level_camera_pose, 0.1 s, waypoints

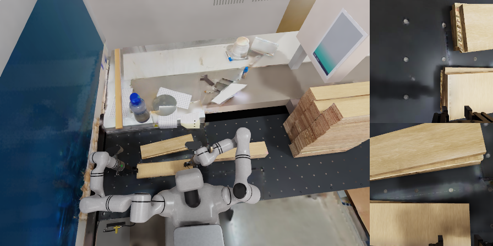R 5 1202 355, -20 97 12, 97 19 13, 51. L -354 1206 316, 29 96 3, 95 -29 11, 32. Camera 1288, -2 87 49, 100 2 0
R501801339480597512597519513051 L412801329529596503595471511032

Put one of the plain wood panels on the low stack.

R502805341480597512597519513050 L413805331528596504595471511031
